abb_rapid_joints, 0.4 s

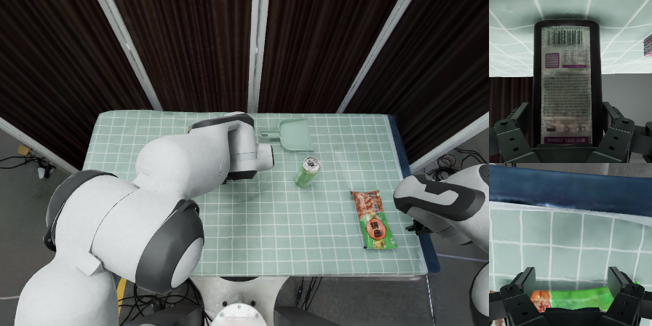R joints -32 13 -4 -141 1 154 1, 387 -539 64, 0 -1 -100, -99 -12 0, 71. L joints -20 42 -9 -106 61 88 -18, 524 210 88, -1 95 -31, -100 0 0, 66. Camera 183 -11 888, 41 -1 -91, 2 -100 2
T_ROB_R: MoveAbsJ [-32.1,13.4,-4.3,-140.8,1.5,154.2,0.8], vmax, fine, tool0;
T_ROB_R: g_MoveTo 71.0;
T_ROB_L: MoveAbsJ [-20.4,42.1,-8.6,-105.6,61.0,87.5,-18.5], vmax, fine, tool0;
T_ROB_L: g_MoveTo 66.3;

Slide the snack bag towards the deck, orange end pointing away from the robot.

T_ROB_R: MoveAbsJ [-33.6,22.2,-2.5,-138.2,2.9,160.3,-1.9], vmax, fine, tool0;
T_ROB_R: g_MoveTo 84.5;
T_ROB_L: MoveAbsJ [-22.7,42.5,-9.1,-103.1,59.0,84.7,-18.0], vmax, fine, tool0;
T_ROB_L: g_MoveTo 85.0;
